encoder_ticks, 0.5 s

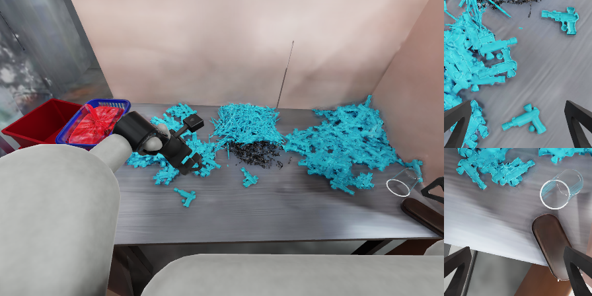R joints 41 62 64 -126 26 65 -58, 374 -488 178, 46 12 -88, 25 -97 0, 89. L joints -6 50 -15 -131 14 64 -38, 499 157 146, 34 -41 -85, -77 -64 0, 89. Torso joints 599. Base. Camera 64 59 642, 69 0 -72, 1 -100 0
2515,2757,2774,610,2349,2791,1390,89,1976,2615,1877,559,2208,2778,1621,89,599,0,0,2048

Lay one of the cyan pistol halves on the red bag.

2515,2757,2774,610,2349,2792,1390,89,1976,2615,1877,559,2209,2778,1621,89,599,25,2,2048
